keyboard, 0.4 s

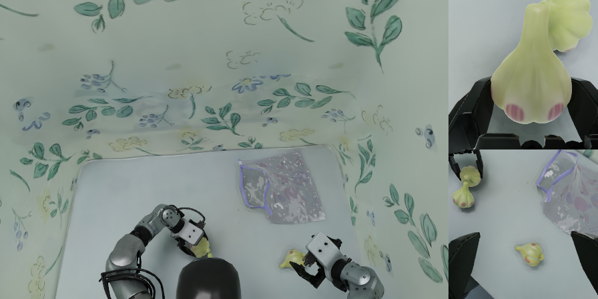R 186 807 151, -49 71 51, 72 0 70, 82. L -95 1034 208, 56 72 -41, -57 -3 -82, 57. Camera 1070, -1 88 48, 100 2 0

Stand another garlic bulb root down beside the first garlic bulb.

L> d7 f6 x5
